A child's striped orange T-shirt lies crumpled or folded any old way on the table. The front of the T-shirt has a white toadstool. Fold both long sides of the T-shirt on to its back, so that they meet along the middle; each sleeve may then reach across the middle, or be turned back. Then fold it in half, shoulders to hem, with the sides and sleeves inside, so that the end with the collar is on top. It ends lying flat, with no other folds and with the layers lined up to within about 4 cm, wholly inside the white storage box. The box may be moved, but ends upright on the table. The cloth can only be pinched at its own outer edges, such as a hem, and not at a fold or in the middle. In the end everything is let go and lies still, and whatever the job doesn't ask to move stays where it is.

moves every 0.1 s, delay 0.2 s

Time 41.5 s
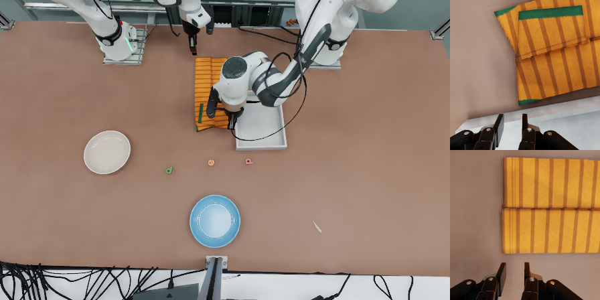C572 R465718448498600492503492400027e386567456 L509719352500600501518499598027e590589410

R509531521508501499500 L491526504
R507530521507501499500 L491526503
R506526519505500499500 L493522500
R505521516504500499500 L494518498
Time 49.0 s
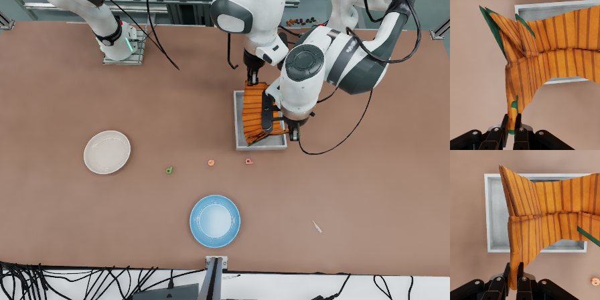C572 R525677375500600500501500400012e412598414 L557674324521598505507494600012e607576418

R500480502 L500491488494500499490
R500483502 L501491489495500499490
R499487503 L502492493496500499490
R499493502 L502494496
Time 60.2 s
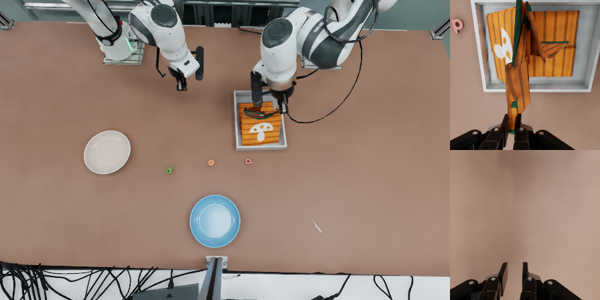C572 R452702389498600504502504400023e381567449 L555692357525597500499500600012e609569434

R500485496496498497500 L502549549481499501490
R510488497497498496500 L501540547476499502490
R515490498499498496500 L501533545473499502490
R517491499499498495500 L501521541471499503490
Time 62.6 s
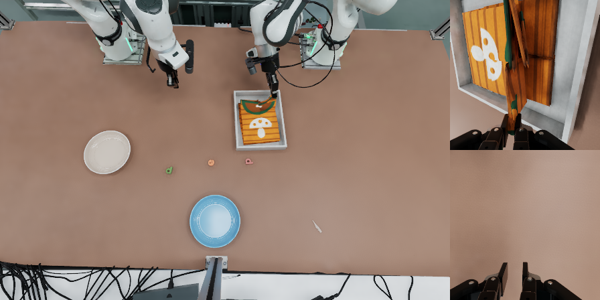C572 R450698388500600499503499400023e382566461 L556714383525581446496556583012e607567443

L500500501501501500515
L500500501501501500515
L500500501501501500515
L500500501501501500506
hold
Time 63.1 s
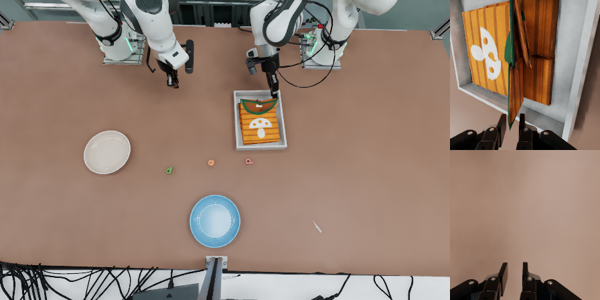C572 R450698388500600499503499400023e382566461 L557714383525581446496556583027e607567443

hold
hold
hold
hold
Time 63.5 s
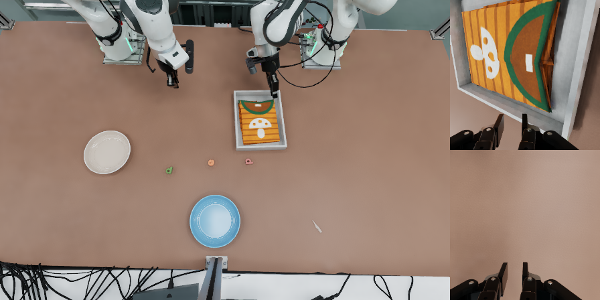C572 R450698388500600499503499400023e382566461 L556714384525581446497556583027e607567443

hold
hold
L500491500
L499482500501499501500
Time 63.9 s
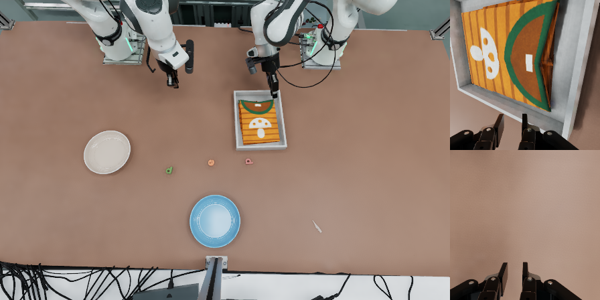C572 R450698388500600499503499400023e382566461 L556714383525581447497556583027e607567444

L496466497506498503500
L494454495510498505500
L491450490515497509500
L489451486518497512500
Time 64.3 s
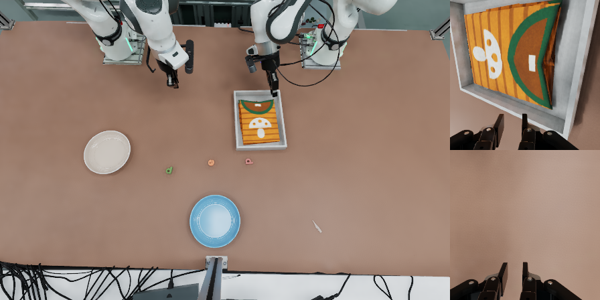C572 R450698388500600499503499400023e382566461 L555708384524584452496551586027e612566448

L487457484521496513500
L485463483523496513500
L481467483525496513500
L479469484527496512500
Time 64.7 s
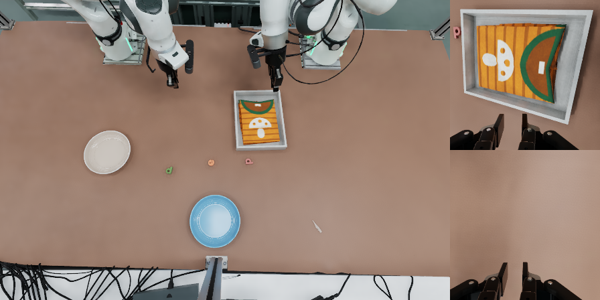C572 R450698388500600499503499400023e382566461 L551692379510596473488528595027e622564456

L481475489523497509500
L481481493520498507500
L483493499514498503500
L486502503510499500500
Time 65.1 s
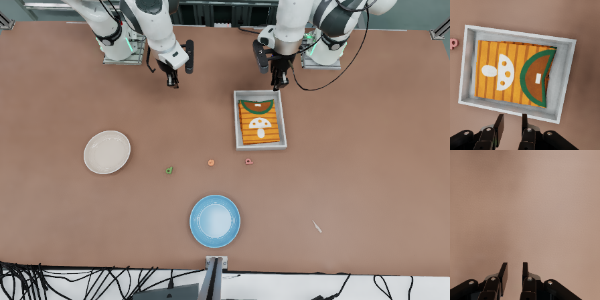C572 R450698388500600499503499400023e382566461 L548681373498600493484507598027e624563455

L488508505507499498500
L490510505506499498500
L491509505506499498500
L492508504506498498500
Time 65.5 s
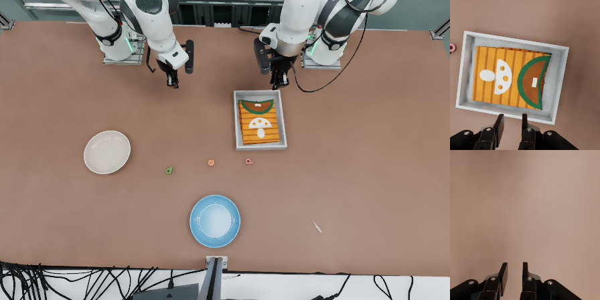C572 R450698388500600499503499400023e382566461 L547681374498600495484504599027e624563454

L493507502505499498500
L495506500503499499500
L497504499
hold
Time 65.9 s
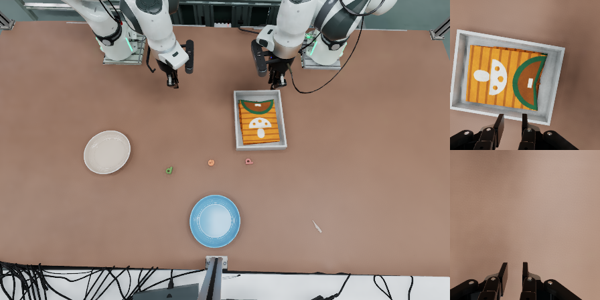C572 R450698388500600499503499400023e382566461 L545683374499600500483500598027e622564451

L501499501
L502497502
L502497502
L502497502
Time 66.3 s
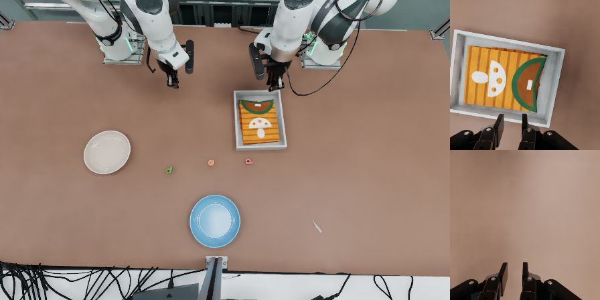C572 R450698388500600500503500400023e382566461 L544683374499600500483499598027e621564450

L502497502
L502497502
L502497502
L502498502
L502500502
L502501502
L502502502
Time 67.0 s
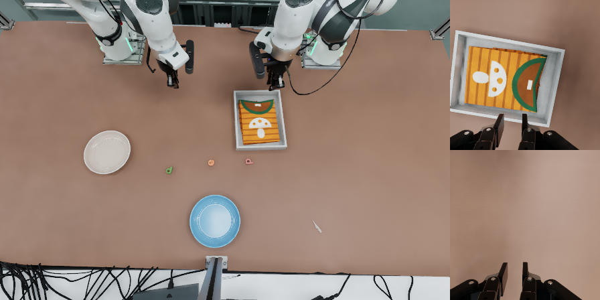C572 R450698388500600500503500400023e382566461 L545682374499600500483500598027e621564451

L501502501
hold
hold
hold
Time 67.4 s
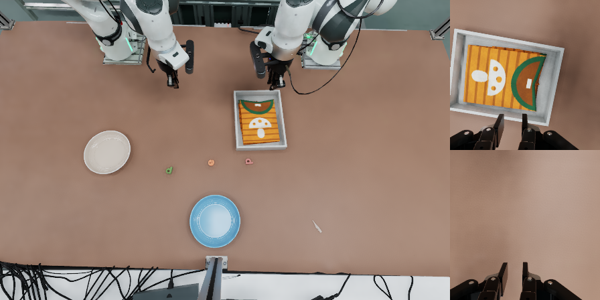C572 R450698388500600500503500400023e382566461 L545683375499600500483500598027e621564451

hold
hold
hold
hold
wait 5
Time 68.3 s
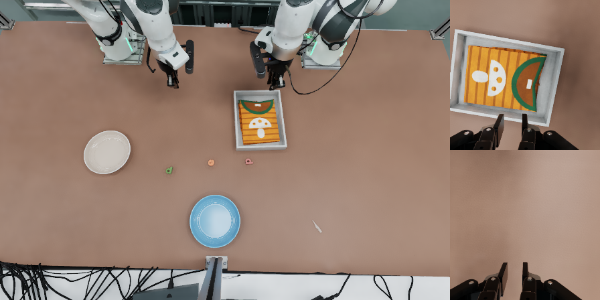C572 R450698388500600500503500400023e382566461 L545683374499600500483500598027e621564451

hold
hold
hold
hold
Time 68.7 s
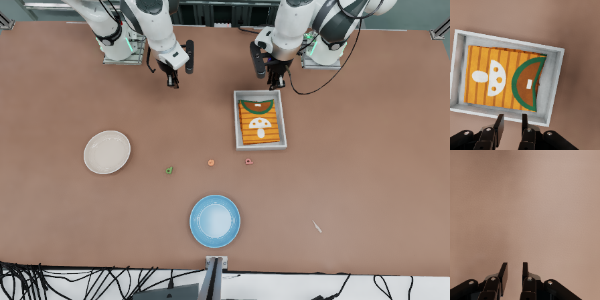C572 R450698388500600500503500400023e382566461 L545683374499600500483500598027e621564451

hold
